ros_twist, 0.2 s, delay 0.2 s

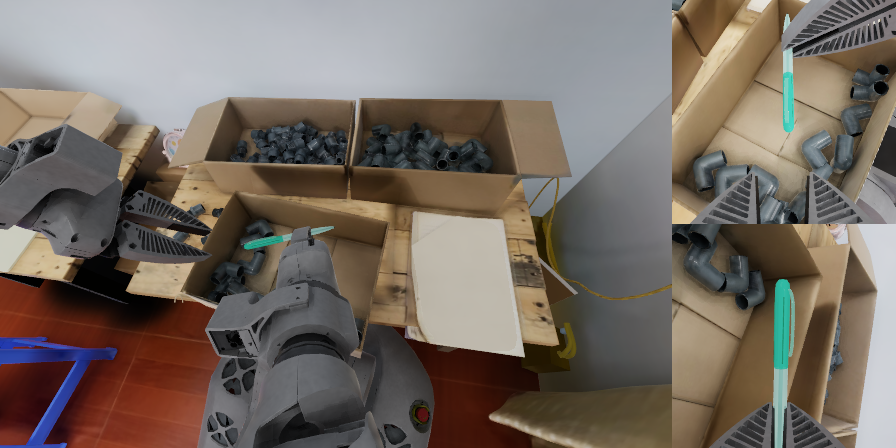R 310 53 165, 67 44 -60, 50 34 80, 7. L 235 191 193, 27 -41 -87, -83 -56 0, 34. Base. Camera 148 -101 571, 43 25 -87, 38 -92 -8

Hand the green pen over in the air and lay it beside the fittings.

right_twist: {linear: {x: -0.048, y: 0.074, z: -0.012}, angular: {x: 0.01, y: 0.00, z: 0.01}}
right_gripper: {position: 0.001}
left_twist: {linear: {x: -0.028, y: 0.008, z: -0.043}, angular: {x: 0.01, y: 0.08, z: -0.01}}
left_gripper: {position: 0.036}
cmd_vel: {linear: {x: 0.000, y: 0.000}, angular: {z: 0.00}}
